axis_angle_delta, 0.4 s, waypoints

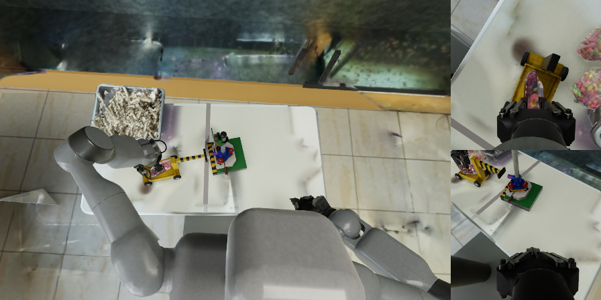R 251 -230 241, 36 34 -87, 68 -73 -1, 0. L 397 366 69, 0 1 -100, 79 62 0, 25. Camera 70 47 1388, 32 0 -95, 5 -100 1

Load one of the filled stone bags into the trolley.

right position: 0.0 0.0 0.0; rotation: 0.10 0.72 -0.69 0.1
left position: 0.2 0.0 -1.0; rotation: 0.21 -0.95 -0.23 0.2; gripper: 0.0
